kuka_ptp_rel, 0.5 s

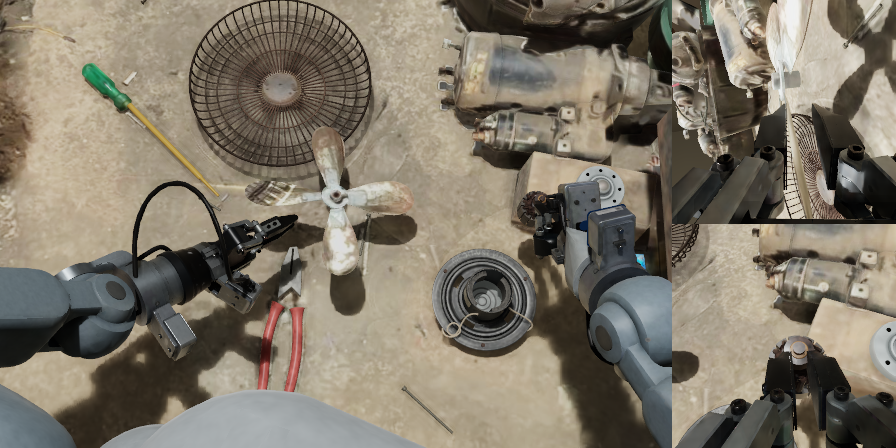R joints -33 49 -34 90 54 -26 12, 536 -77 169, 58 40 -71, 56 -83 0, 10. L joints 57 -29 40 -87 38 9 -31, 390 222 133, 78 -48 -41, -35 21 -91, 16. Camera 87 23 1203, 29 12 -95, 39 -92 0

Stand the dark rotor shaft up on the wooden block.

R: PTP_REL {A1 1.01, A2 3.97, A3 0.30, A4 -2.25, A5 5.82, A6 0.25, A7 10.20}
R: GRIP(0.0)
L: PTP_REL {A1 0.34, A2 -2.33, A3 -5.97, A4 4.05, A5 -6.10, A6 0.71, A7 1.98}
L: GRIP(0.0)
